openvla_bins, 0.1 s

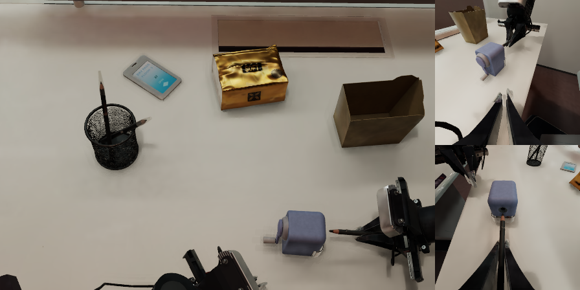R 248 153 867, -84 25 48, 4 -86 51, 7. L 54 224 811, 80 -15 59, 46 78 -43, 9. Camera 866, 3 -50 -87

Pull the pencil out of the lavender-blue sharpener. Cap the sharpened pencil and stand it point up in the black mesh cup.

131 128 128 128 128 128 0 128 128 128 128 128 128 0
